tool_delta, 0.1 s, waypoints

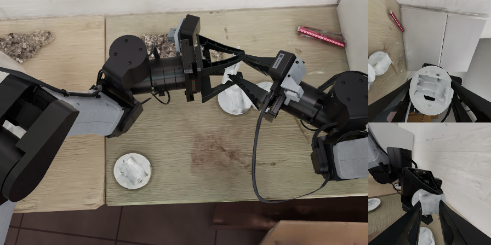R 105 695 365, -86 1 51, 50 -22 84, 36. L 97 700 372, 99 -5 11, -6 -100 8, 64. Camera 839, 1 93 36, 100 -1 0

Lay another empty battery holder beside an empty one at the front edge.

R499500500500499500518 L501508500499500501491
